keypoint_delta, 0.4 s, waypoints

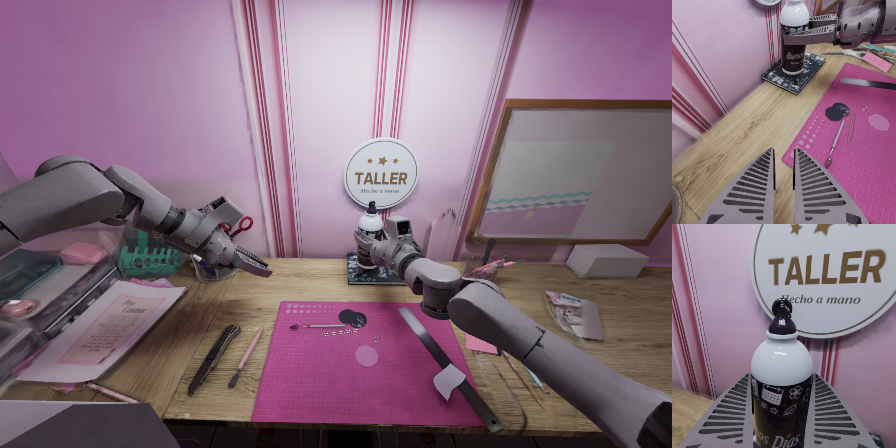R 101 431 684, -27 22 94, 96 0 28, 76. L -181 442 531, 54 77 35, 54 1 -84, 25. Base. Camera 584, 0 51 86, 100 0 0

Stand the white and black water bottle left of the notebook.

R396500501506500490422500484 L500500500503500496498500504 B500500500
